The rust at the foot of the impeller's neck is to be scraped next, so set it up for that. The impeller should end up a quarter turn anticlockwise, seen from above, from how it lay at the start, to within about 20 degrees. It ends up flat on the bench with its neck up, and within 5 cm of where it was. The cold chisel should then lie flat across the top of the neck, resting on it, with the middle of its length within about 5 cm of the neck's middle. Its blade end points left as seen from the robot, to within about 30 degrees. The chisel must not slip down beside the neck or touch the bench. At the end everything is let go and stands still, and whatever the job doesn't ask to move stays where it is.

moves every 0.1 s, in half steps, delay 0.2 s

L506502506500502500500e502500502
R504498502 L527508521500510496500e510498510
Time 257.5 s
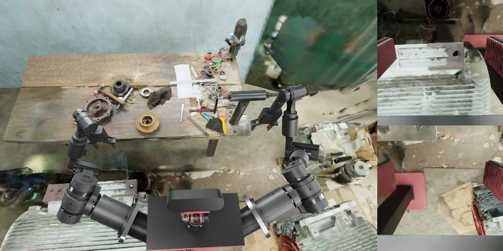C562 R606799405499600503600501503087e634769359 L383799374500600499600500504087e359772335

R504498502 L552514541500522492500e521496521
R504498502 L575520560500532490500e531494532
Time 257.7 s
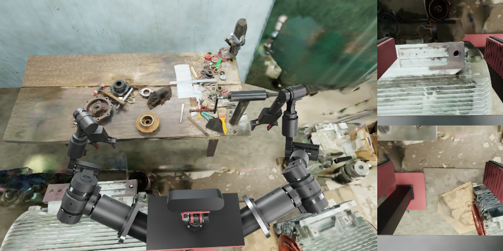C562 R606799405499600503600501503087e634769359 L384800375500600499600500501087e360771336

R504498502 L595524575502538490500e540490540
L606526585502542490500e546484544
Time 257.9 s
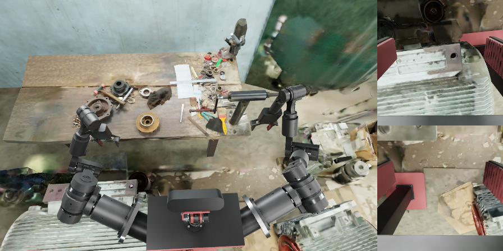C562 R606799405499600503600501503087e634769359 L392801381504600499599496488087e362771339

L614528592504546490500e550480548
L614530596508548492500e552478547
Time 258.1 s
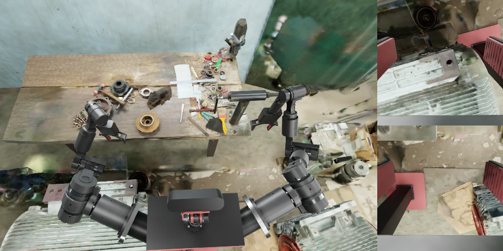C562 R606799405499600503600501503087e634769359 L402804390507600499596493472087e367769344

L610530595510548494500e554476545
L602528593512544497500e554474543
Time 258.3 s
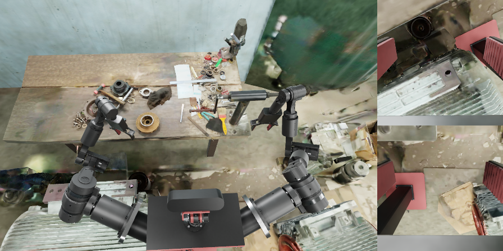C562 R606799405499600503600501503087e634769359 L413807400510600500588491454087e372767348

L590524586512540499500e550474538
L574520578512536501500e547474532
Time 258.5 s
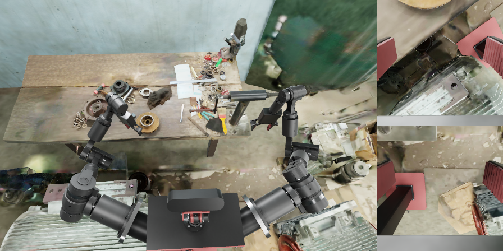C562 R606799405499600503600501503087e634769359 L423810410511599502579492439087e377764353

L559516567512530503500e539478526
L544512548510522502500e529482517
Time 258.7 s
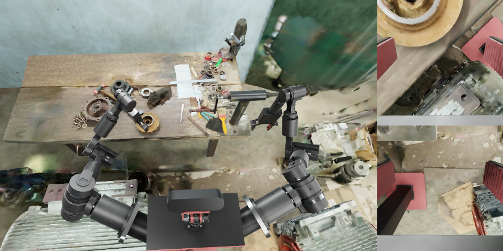C562 R606799405499600503600501503087e634769359 L431812418512599505569496428087e382761356

L529506527506512502500e517490511
L514502511e508496504
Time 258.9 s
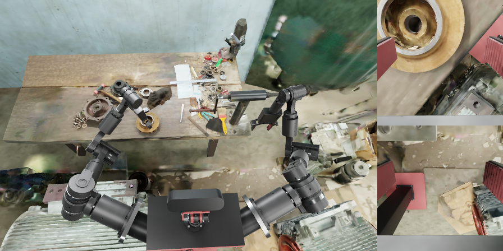C562 R606799405499600503600501503087e634769359 L435814423511599508563499422087e384759358

L506502502
hold
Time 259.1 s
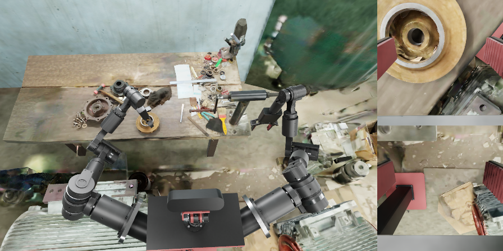C562 R606799405499600503600501503087e634769359 L436814425511599508561500421087e386758359

hold
hold
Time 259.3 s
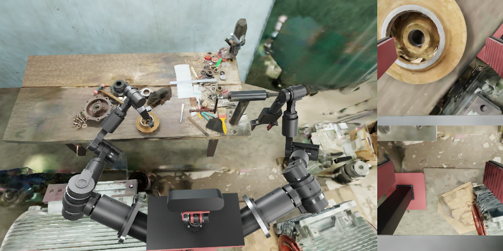C562 R606799405499600503600501503087e634769359 L437814425511599509561500421087e386758359

L504502500
hold
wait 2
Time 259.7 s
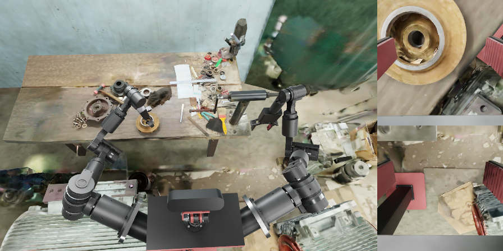C562 R606799405499600503600501503087e634769359 L437814425511599509561500421087e386759359

hold
L502518500e498508494
L506552502e499520486
L504562500e499524482
L500536498e498514490
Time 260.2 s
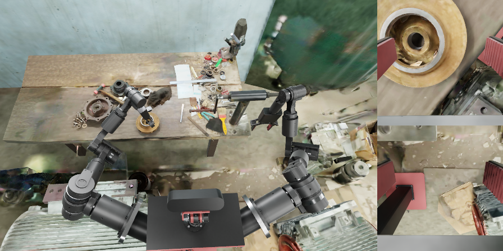C562 R606799405499600503600501503087e634769359 L438818425511599509561500421087e386760358

L500510498
hold
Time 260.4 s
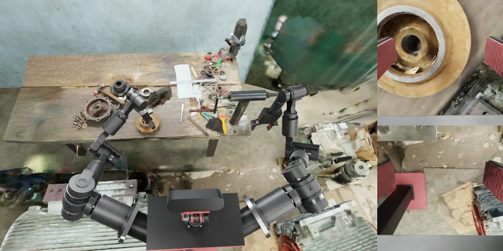C562 R606799405499600503600501503087e634769359 L438823425511599509561500421087e386761357

hold
hold
